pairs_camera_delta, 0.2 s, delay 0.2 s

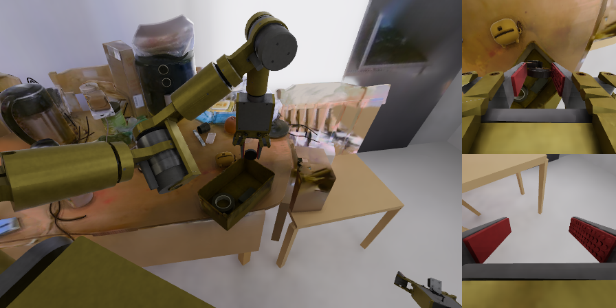R 620 428 744, 32 9 94, 91 25 -34, 83. L 60 -2 674, 1 66 75, 100 5 -5, 39. Base. Head 24 42. Camera 578, 0 -75 -66

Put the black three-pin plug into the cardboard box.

L: position x=+1 y=+9 z=+2 rotation rx=-0.2 ry=+0.4 rz=+0.1 grip=-7 | base forward=+0 left=+0 turn_left=+0.0
